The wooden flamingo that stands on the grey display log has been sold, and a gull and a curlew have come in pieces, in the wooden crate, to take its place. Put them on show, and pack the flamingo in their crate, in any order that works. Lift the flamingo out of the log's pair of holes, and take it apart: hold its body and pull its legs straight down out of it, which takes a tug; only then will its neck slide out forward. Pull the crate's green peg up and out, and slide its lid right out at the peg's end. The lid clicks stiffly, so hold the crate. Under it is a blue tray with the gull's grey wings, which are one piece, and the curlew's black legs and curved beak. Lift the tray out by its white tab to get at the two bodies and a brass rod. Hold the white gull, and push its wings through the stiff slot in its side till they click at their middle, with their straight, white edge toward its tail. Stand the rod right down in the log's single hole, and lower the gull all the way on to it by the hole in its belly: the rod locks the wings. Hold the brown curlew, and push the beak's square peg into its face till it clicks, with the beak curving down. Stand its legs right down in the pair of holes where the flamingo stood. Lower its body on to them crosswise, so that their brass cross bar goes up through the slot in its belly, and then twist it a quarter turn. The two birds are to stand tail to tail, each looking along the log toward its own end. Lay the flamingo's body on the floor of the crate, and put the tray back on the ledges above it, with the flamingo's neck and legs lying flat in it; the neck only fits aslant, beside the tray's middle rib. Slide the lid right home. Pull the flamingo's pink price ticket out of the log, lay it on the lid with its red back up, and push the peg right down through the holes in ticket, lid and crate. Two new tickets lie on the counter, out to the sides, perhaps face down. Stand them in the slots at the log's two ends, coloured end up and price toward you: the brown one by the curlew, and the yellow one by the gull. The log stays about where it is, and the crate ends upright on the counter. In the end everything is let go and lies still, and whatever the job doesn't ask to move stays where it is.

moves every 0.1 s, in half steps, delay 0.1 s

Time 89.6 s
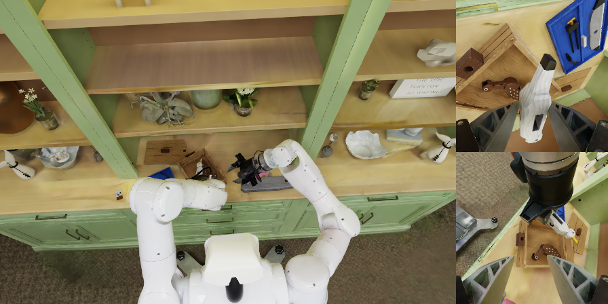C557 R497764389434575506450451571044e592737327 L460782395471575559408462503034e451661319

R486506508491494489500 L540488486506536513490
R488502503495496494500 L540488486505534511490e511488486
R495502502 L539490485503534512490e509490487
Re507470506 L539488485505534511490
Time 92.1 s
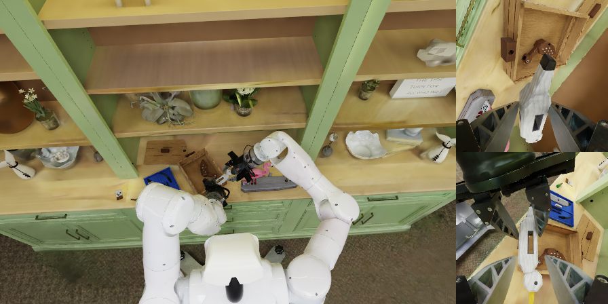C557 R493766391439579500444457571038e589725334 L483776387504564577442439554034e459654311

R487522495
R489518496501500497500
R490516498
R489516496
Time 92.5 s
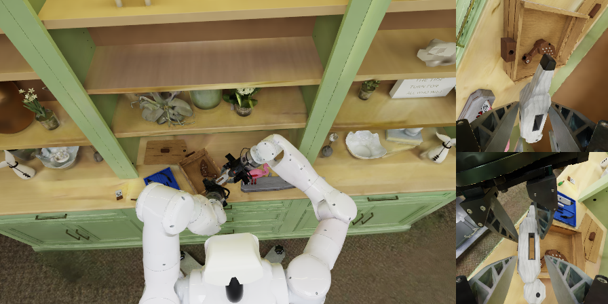C557 R490770390440580500444457571038e588726334 L483776387504564577442439554034e459654311

R492514497
R492514497
R491514500
R493512499
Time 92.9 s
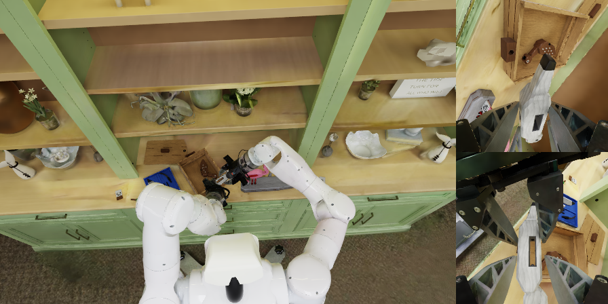C557 R488773390440580500443457571038e587727334 L483776387504564577442439554034e459654311

R495508498
R497508499
R497506499500500500462
R499504498500500500462
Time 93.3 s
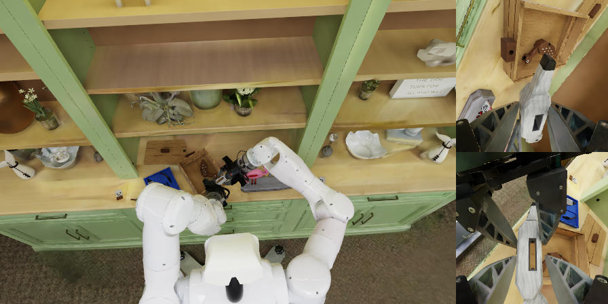C557 R488774390440580500444457571034e587728334 L482776387504564577442439554033e459654311

R500500500500500500471
R500500500500500500470
R500500500500500500470
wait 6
L500500500500500500514
L500500500500500500505
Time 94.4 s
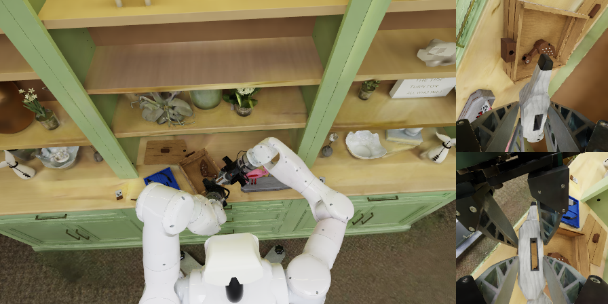C557 R488774390440580500443458571030e587728334 L482776387504564577442439554033e459654311

hold
hold
hold
hold
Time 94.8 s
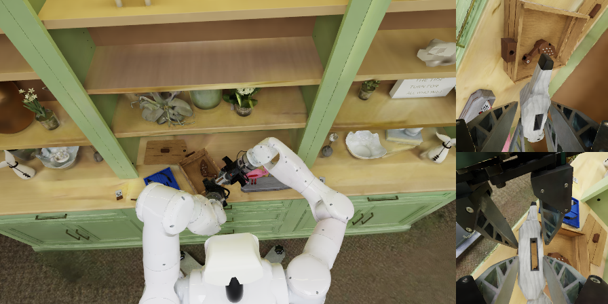C557 R488774390440580500443457571030e587728334 L483776387504564576442439554038e459654310

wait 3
L498490490
L499482478
L490476467497496499500
L481474463497494497500
R496500500507494501490 L465476461493488494500
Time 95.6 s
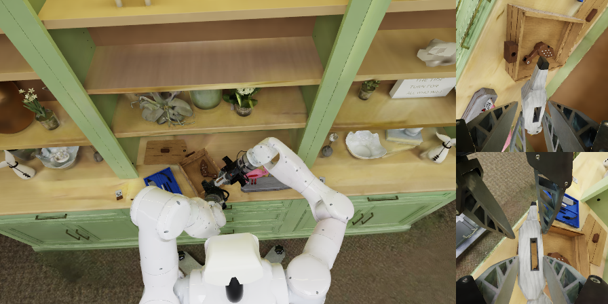C557 R488774390440580500443457571030e587728334 L481772383503565576441440554038e456651306

R489498500514490502490 L451480459488484492500
R488498497517488503490 L441488465487480491507
R488498497519486503490 L429496475486478489507e424490468
R492500497513488501490 L443502482490482492500e438498480
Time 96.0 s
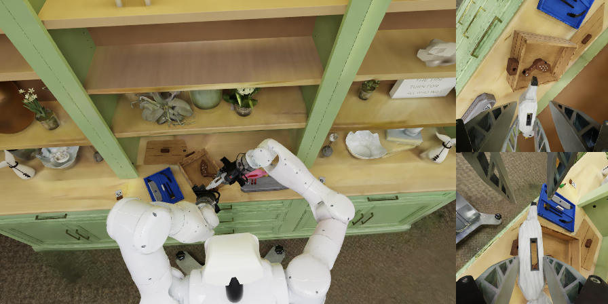C557 R485774390438579504440450562030e588728334 L471769375498571571432447551042e447646298

R489500496514488502490 L445502485490480492500
R488500499521484502490 L435506481485478491500
R489502496518486501490 L438504484487480491500
R487502495519486503490 L435506488488478488500
